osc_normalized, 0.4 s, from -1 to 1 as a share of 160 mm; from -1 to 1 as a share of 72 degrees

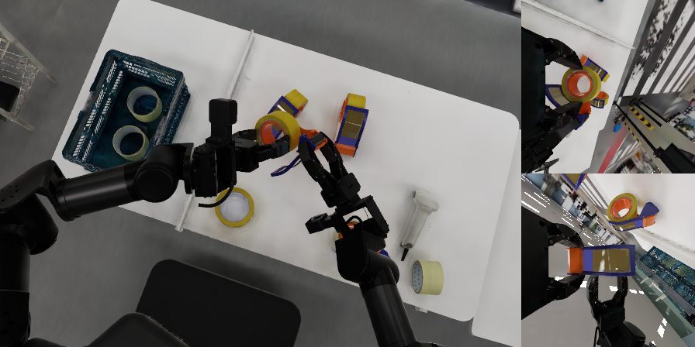R 538 -117 239, 65 74 18, -61 37 70, 60. L 523 -28 220, 61 -37 -70, -2 -89 46, 79. Camera 235 -78 1293, 18 4 -98, 30 -96 1

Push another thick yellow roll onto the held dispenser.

[0.001, 0.000, 0.005, 0.000, 0.000, 0.000, 0.61, 0.046, -0.028, -0.052, 0.000, 0.000, 0.000, -0.61]
